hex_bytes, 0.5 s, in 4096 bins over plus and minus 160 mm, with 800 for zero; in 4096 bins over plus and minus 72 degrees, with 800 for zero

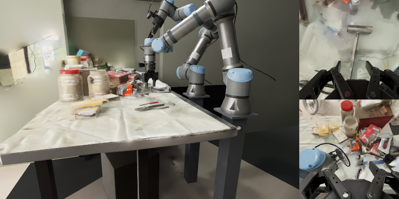R -5 -135 1313, -49 87 -11, -20 1 98, 88. L 5 195 1173, 1 100 0, 71 -1 70, 71. Camera 289, 0 24 97, 100 0 0

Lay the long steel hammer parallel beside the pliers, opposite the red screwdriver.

800800800800800800000858841809800801888334
